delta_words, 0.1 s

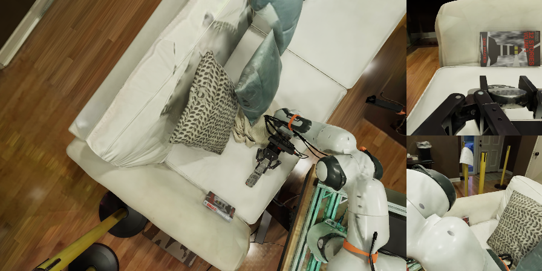R 293 1410 -99, -53 12 -84, -84 8 54, 41. Camera 1658, 0 100 5, 100 0 0

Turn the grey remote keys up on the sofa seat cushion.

R right 7 down 16 away 11 tipaway 3 tipright 2 open 27
